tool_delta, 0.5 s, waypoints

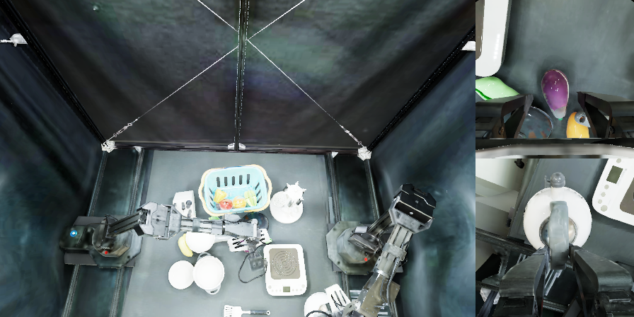R 327 1060 -24, -12 99 -5, -36 1 93, 20. L 64 1211 219, -3 100 -4, -95 -4 -30, 58. Camera 1241, 2 90 44, 100 -3 0

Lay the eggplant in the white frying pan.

R493496556500500496494 L503500498501501501495
